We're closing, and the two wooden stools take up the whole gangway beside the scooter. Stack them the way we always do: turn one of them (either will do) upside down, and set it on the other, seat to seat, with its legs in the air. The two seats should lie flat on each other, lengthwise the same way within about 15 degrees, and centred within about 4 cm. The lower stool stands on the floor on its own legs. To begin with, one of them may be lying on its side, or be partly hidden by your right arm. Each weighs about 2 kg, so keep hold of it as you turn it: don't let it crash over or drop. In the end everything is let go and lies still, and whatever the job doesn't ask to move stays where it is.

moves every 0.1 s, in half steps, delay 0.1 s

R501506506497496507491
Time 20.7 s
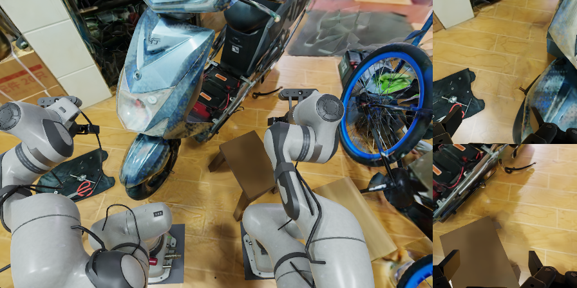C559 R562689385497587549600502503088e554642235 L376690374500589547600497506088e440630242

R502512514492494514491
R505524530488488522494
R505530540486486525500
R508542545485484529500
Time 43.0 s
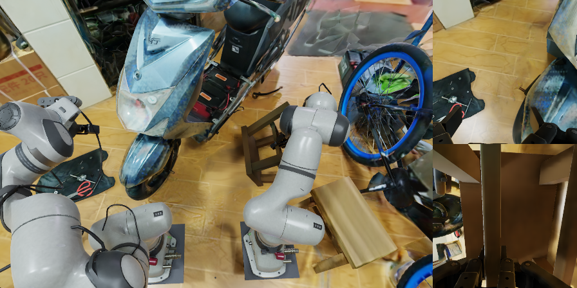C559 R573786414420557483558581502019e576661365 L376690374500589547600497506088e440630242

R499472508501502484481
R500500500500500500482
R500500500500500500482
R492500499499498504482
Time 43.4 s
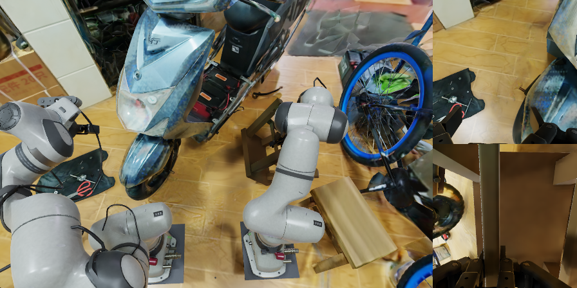C559 R571783415425564483564576503018e571653362 L376690374500589547600497506088e440630242

hold
hold
hold
R502498502
R502494502
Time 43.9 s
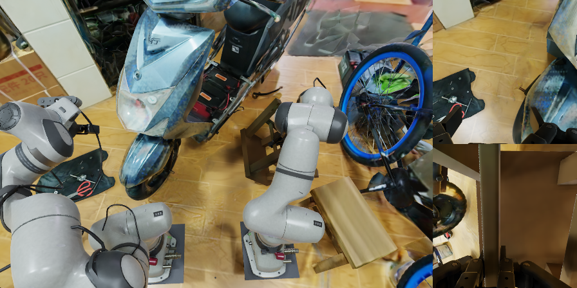C559 R570783414424563482563577503018e571653362 L376690374500589547600497506088e440630242

R502488502
R502482502
R502474502
R502466502
R498458502
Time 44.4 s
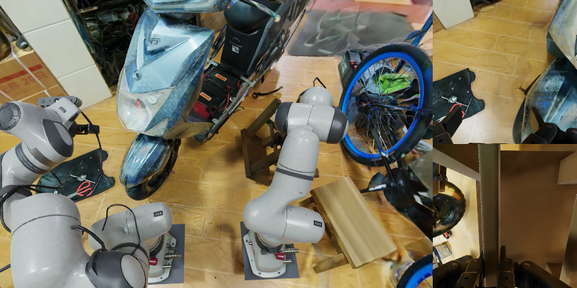C559 R570782414425564481564576503018e571653362 L376690374500589547600497506088e440630242

R496454503
R496454503
R498458502
R498460502
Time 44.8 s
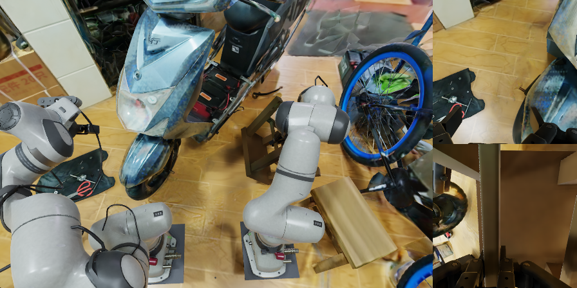C559 R571778414425564481565576503018e571650360 L376690374500589547600497506088e440630242

R496462503
R496468503
R498474502
R498476502
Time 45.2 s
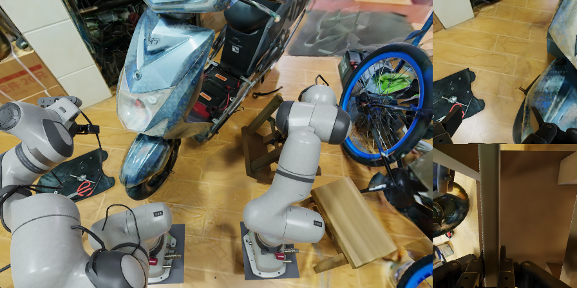C559 R570776414425564481565576503018e570649359 L376690374500589547600497506088e440630242

R498476502
R499480504
R498492502
hold
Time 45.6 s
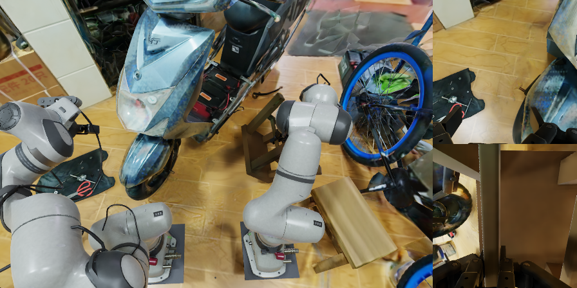C559 R570773414425563482564577503018e570648358 L376690374500589547600497506088e440630242

hold
hold
R500496502
hold
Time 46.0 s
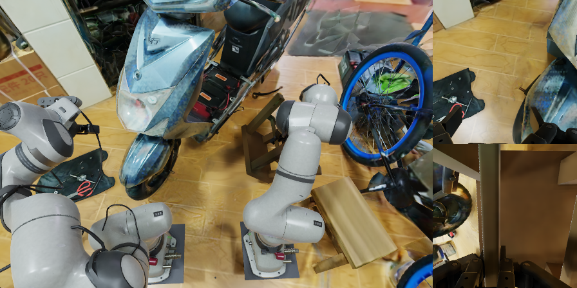C559 R570773415425563482564577503018e570648358 L376690374500589547600497506088e440630242

hold
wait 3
R503490508501504496490
R506478513501506492490
R516468524500510486490
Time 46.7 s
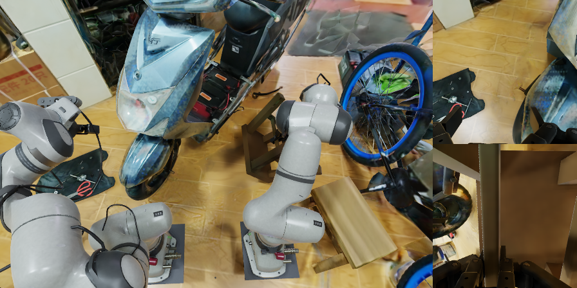C559 R571772415425564483565576502018e570647358 L376690374500589547600497506088e440630242

R521464529499512484490
R530462533499516484490
R535456537499520482490
R528440532500524488490
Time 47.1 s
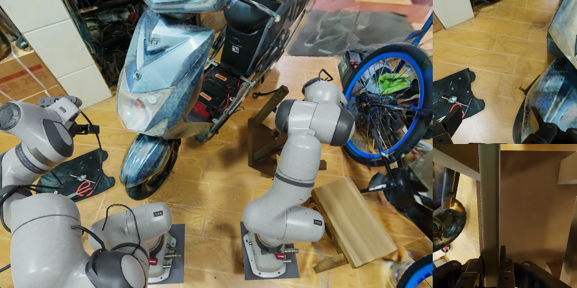C559 R576764422431572490572569494018e568641353 L376690374500589547600497506088e440630242

R519430525501526492490
R513428516499528496490
R515434516499528494490
R519440515501528492490
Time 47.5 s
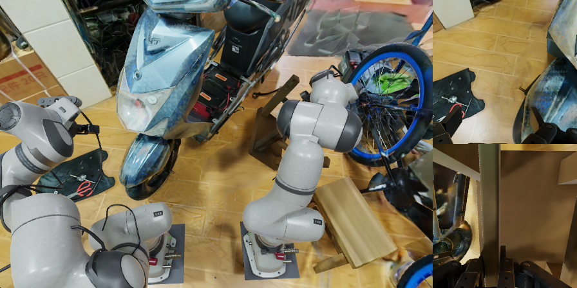C559 R579749426433575502573566480018e566633344 L376690374500589547600497506088e440630242

R518442513501528494490
R517444507499528496490
R519444507499528494490
R519448507501528492490
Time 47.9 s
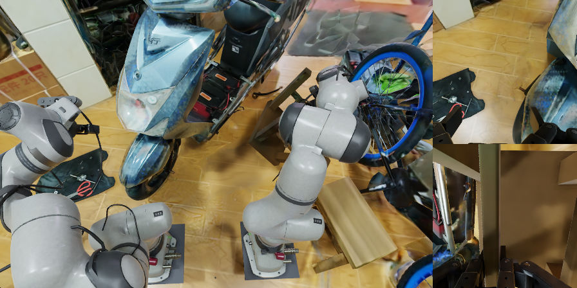C559 R583737427437576514569563465018e565626334 L376690374500589547600497506088e440630242

R519446505501528494490
R520450501499528494490
R524452498499528494490
R524454498499528492490
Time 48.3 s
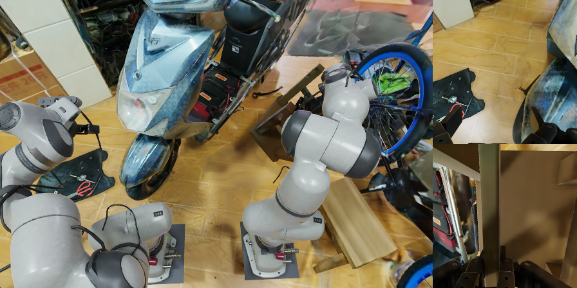C559 R586727425442578525562561451018e564620322 L376690374500589547600497506088e440630242

R522452496501528494490
R523454494499528494490
R525454494501530494490
R525456492501528492490
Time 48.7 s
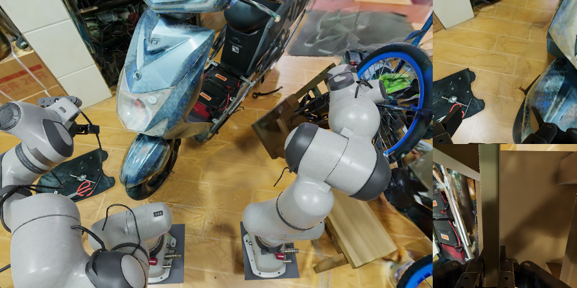C559 R589718422449579534552559438018e563617309 L376690374500589547600497506088e440630242

R525456490501528492490
R526456487499528494490
R528456487501528494490
R530456485501528494490
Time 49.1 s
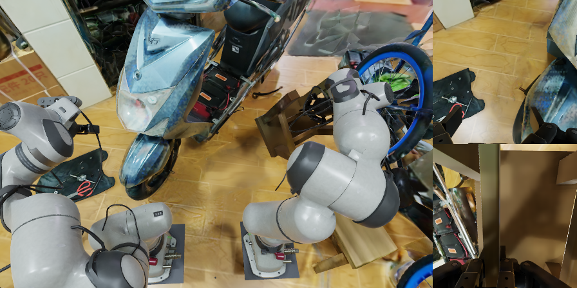C559 R592711417458581540539557428018e561615295 L376690374500589547600497506088e440630242

R530456485501528492490
R528458483501528494490
R530458483501528492490
R531460480501528492490
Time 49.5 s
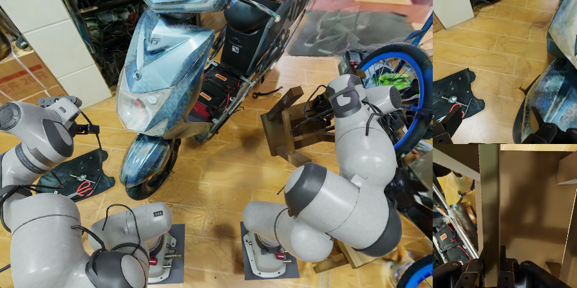C559 R596705410467583546525554420018e558616283 L376690374500589547600497506088e440630242

R531460478501526492490
R533460478503528493490
R532460476503528493490
R534460474501528494490
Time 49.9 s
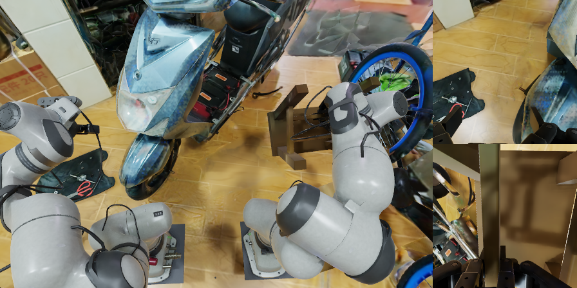C559 R601700402476584549510552415018e553618272 L376690374500589547600497506088e440630242

R532460472501526494490
R534460472501526494490
R535460470503526491490
R535462468503526491490
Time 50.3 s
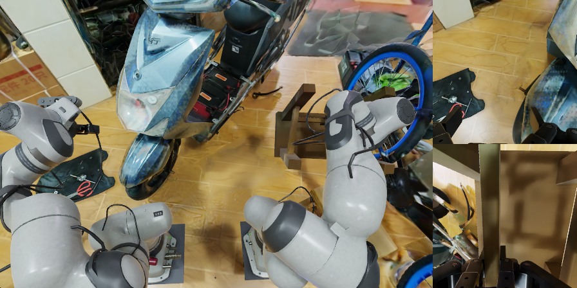C559 R605696393485586550495549413018e545621264 L376690374500589547600497506088e440630242

R535464466503528493490
R534464464501528494490
R536464461501526494490
R540462461501526494490
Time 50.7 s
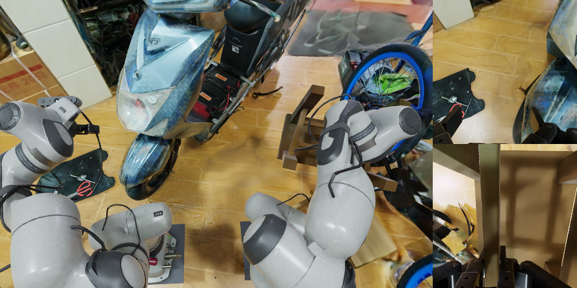C559 R609693382495587549479547415018e535626258 L376690374500589547600497506088e440630242

R540464461503526493490
R540466459503524491490
R539468457503524491490
R539470453501526494490
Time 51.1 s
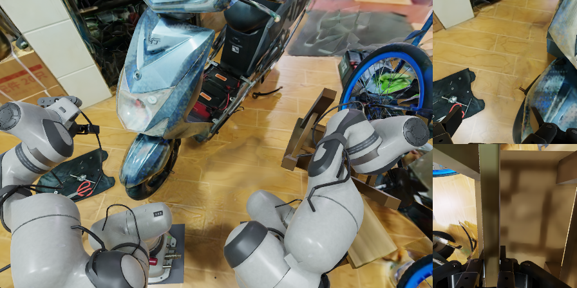C559 R614691370503588548464546419018e525630255 L376690374500589547600497506088e440630242

R541470452501526494490
R543470452501526494490
R544470450503524493490
R544472448501524492490
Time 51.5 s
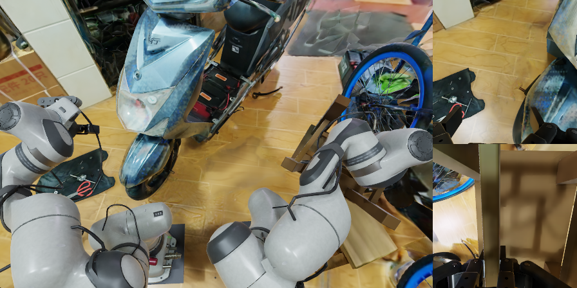C559 R619690357511589544449543426018e516635255 L376690374500589547600497506088e440630242

R543474446501524492490
R545476446501526492490
R545478446503524493490
R536476472503514491490
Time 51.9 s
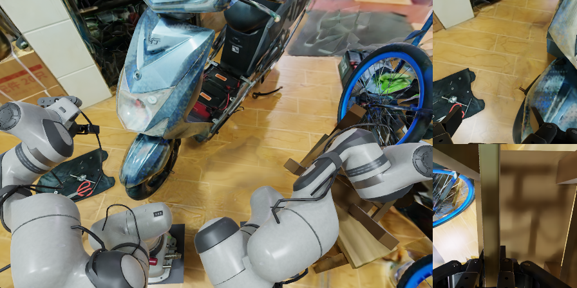C559 R624690344518590540436542435018e508639258 L376690374500589547600497506088e440630242

R535478470503514491490
R540478461503518493490
R540478463501516492490
R540482461499514492490
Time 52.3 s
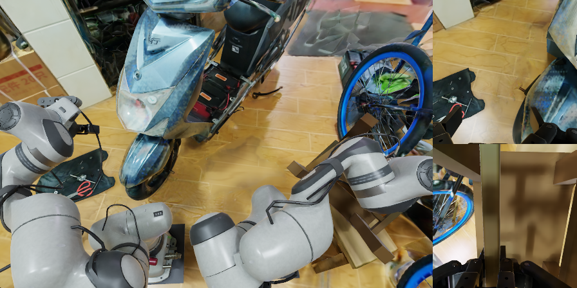C559 R628691334521590538428541443018e504640260 L376690374500589547600497506088e440630242

R542484460501518492490
R541482465503516491490
R542486458500516490490
R542490462501518492490
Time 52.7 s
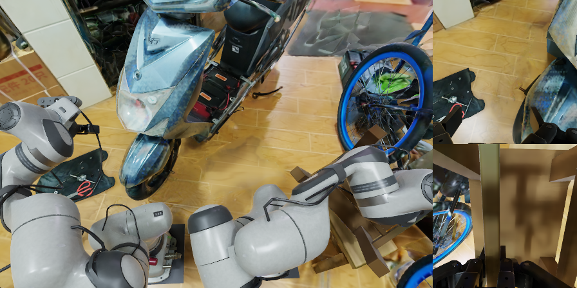C559 R631694325524591534422539451018e501641264 L376690374500589547600497506088e440630242

R541488467500514490490
R541492467498512490490
R539492477501514492490
R540496475501514492490
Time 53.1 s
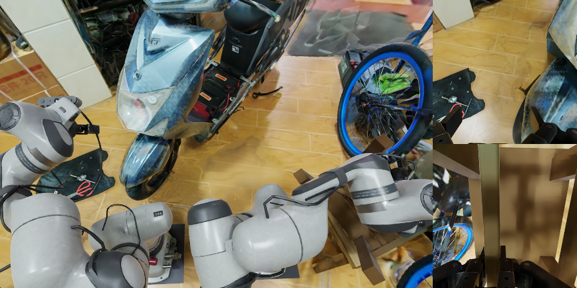C559 R634697317527591531417539459018e499640268 L376690374500589547600497506088e440630242

R537492477500510490490
R532488488500506490490
R530488497500504490490
R530490499500504490490
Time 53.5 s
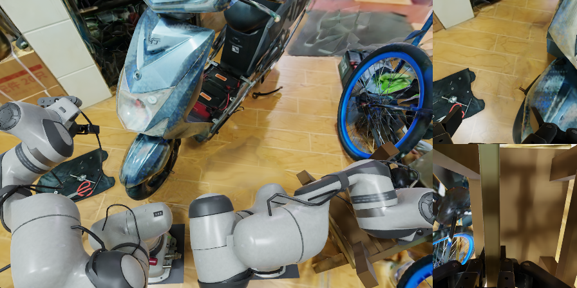C559 R636701313529591529415538465018e499640270 L376690374500589547600497506088e440630242

R532488497500506490490
R530486495498506490490
R530484495498504490490
R530486497498504490490
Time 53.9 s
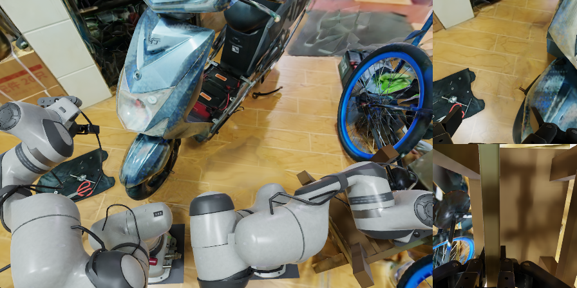C559 R637704312529591528414538467018e499639271 L376690374500589547600497506088e440630242

R530482499500502490490
R528476499500502490490
R526472500500500490490
R527472502500500490490
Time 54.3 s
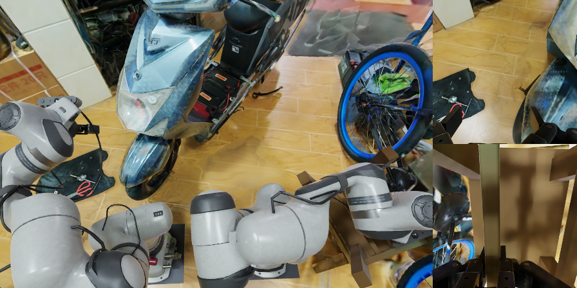C559 R638705312530591528413538468018e499639271 L376690374500589547600497506088e440630242

R525472502500500490490
R525472502500500490490
R519480503499500494490
R507494503
R504498501
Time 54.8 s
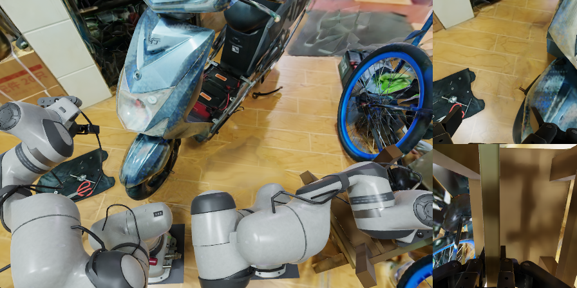C559 R640703312533590528415541468018e500638271 L376690374500589547600497506088e440630242

R504492499
R504494499
hold
hold
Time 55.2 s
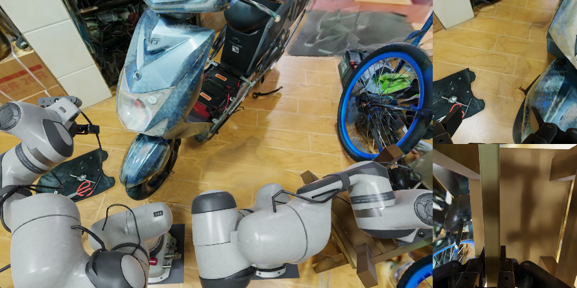C559 R641702312534590528415542468018e500638271 L376690374500589547600497506088e440630242

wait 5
R498510500
R498518500504500499490
R498526500504500501490
R500526500
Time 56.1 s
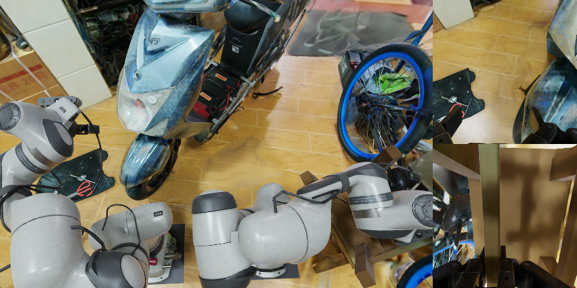C559 R641704312533590529414542469018e501637271 L376690374500589547600497506088e440630242

R505520503501498504490
R509518507499498506490
R514518508498500513490
R514516508495500517490
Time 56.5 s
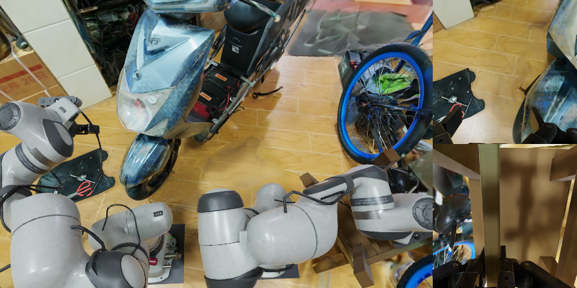C559 R642709312530591528413538469018e505634272 L376690374500589547600497506088e440630242

R509516505493500519490
R503518504494498521490
R500518502495500519490
R500520502495500519490
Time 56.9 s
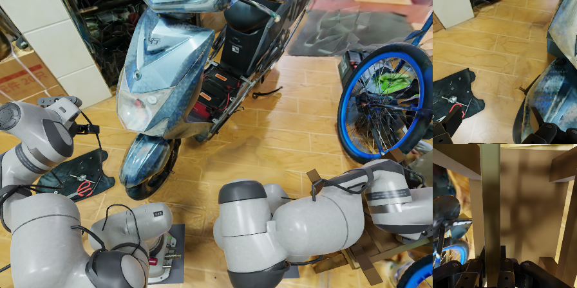C559 R644712313518595524409526467018e516626274 L376690374500589547600497506088e440630242

R509520505493500519490
R511524506494500521490
R514524508493500519490
R509520507496500515490
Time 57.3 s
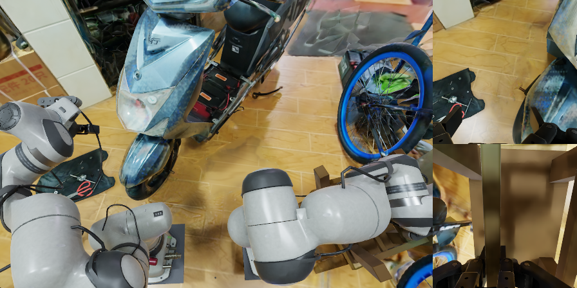C559 R647716314506598520407512466018e528620278 L376690374500589547600497506088e440630242

R505518503498500513490
R500516500498500511490
R500516500498500511490
R498516500498500511490
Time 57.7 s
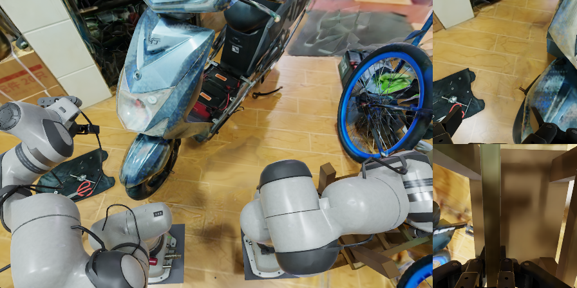C559 R650718316499598517406505466018e537617281 L376690374500589547600497506088e440630242

R498516500498500511490
R498518500498500511490
R494514499499500508490
R491510497
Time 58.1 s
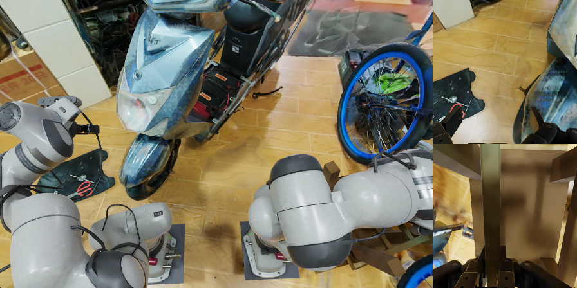C559 R652720316495599516406500466018e543616283 L376690374500589547600497506088e440630242

R487508496
R487506496
R487506496
R487506496
R487506496
R489506498
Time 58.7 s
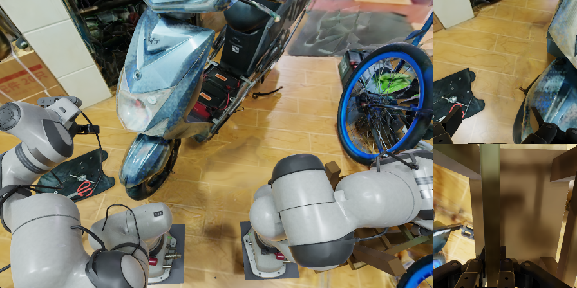C559 R652720316494599516406499466018e543616284 L376690374500589547600497506088e440630242

R495506497
R498506498
R498506498
R498504498498500500531
R498504498498500500531
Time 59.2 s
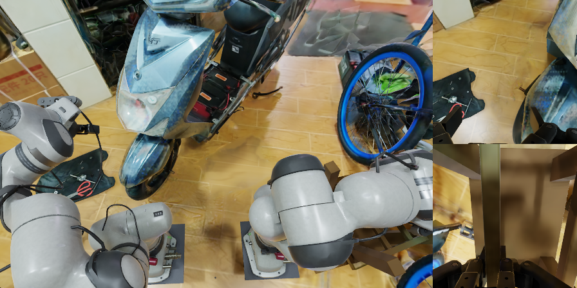C559 R651720316493598516406499466018e543616283 L376690374500589547600497506088e440630242

R497502496498500500530
R502502500500500500521
R503476495500500498511
R503450491
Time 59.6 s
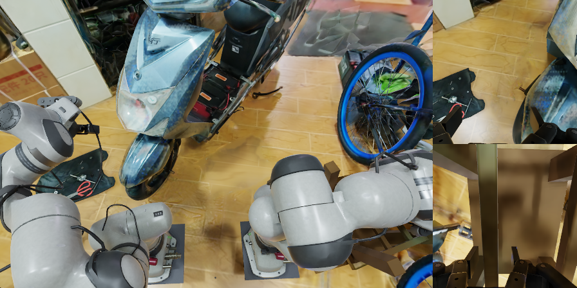C559 R651720316493599516406499466047e542616283 L376690374500589547600497506088e440630242

R498416486501500496500
R494404487501500496500
R490400488499500494500
R488402490499500494500
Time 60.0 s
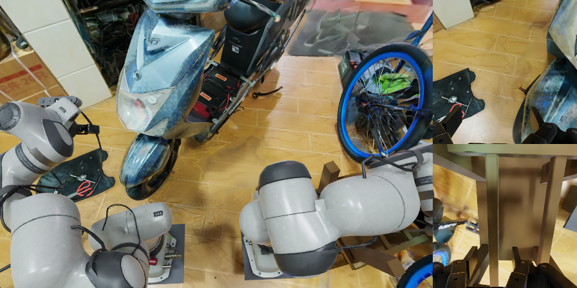C559 R650702313496598517406502466048e535618280 L376690374500589547600497506088e440630242

R484404491501500494500
R480404491501500494500
R483418493499502494500
R487436496499502494500
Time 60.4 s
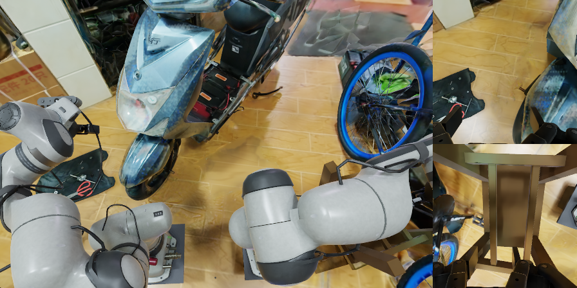C559 R646681311501598518406507466048e528620277 L376690374500589547600497506088e440630242

R496474499
R502496500
R504506501
R506504501
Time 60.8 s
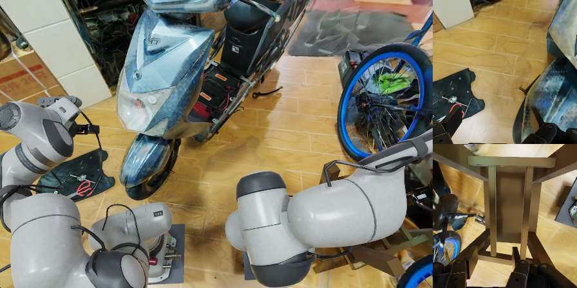C559 R644676311503598518406509466048e525622276 L376690374500589547600497506088e440630242

R504502501
R504502501
R504502499
hold
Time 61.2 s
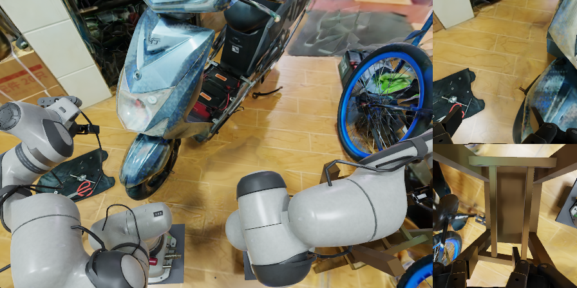C559 R645676311503598518406509466048e525621277 L376690374500589547600497506088e440630242

hold
hold
hold
hold
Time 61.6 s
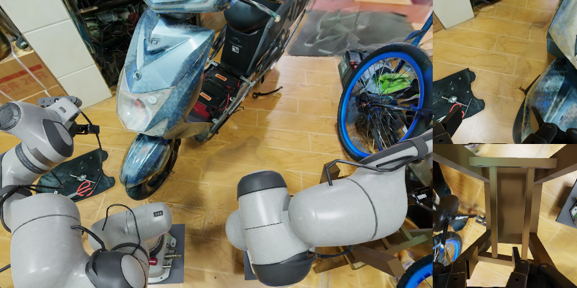C559 R645676311503598518406509466048e525621277 L376690374500589547600497506088e440630242

hold
hold
hold
hold
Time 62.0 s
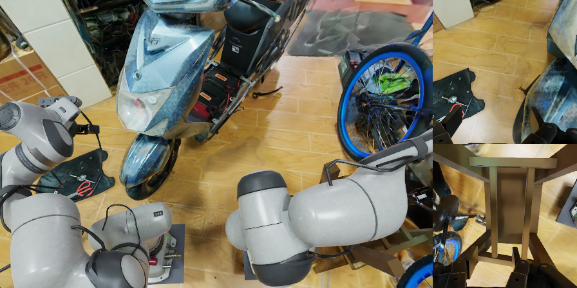C559 R645676311503598518406509466048e525621277 L376690374500589547600497506088e440630242

hold
hold
hold
hold
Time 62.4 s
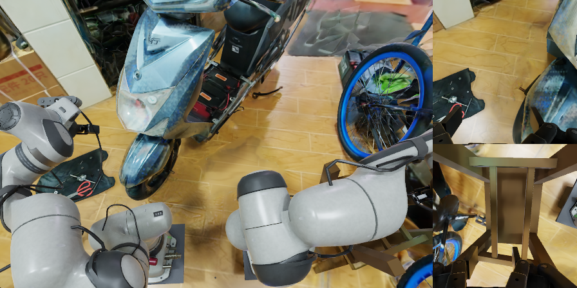C559 R645676311503598518406509466048e525621277 L376690374500589547600497506088e440630242

done
